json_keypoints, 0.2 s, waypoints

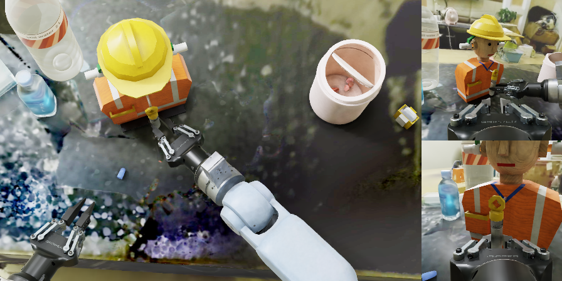R 591 53 75, 81 49 -33, 52 -86 0, 20. L 412 200 190, 74 -58 -34, -56 -81 16, 18. Camera 160 19 1231, 30 -6 -95, -19 -98 0
{"right": {"points": [493.9, -5.2, 114.3, 580.7, 70.4, 74.7, 601.3, 36.2, 74.8]}, "left": {"points": [323.4, 269.7, 231.4, 401.6, 184.9, 193.3, 423.0, 215.9, 187.1]}}

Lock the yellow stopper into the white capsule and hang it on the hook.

{"right": {"points": [504.7, -3.9, 111.8, 596.5, 63.3, 72.4, 606.8, 46.1, 72.2]}, "left": {"points": [323.5, 269.7, 231.4, 401.6, 184.8, 193.3, 423.1, 216.0, 187.1]}}
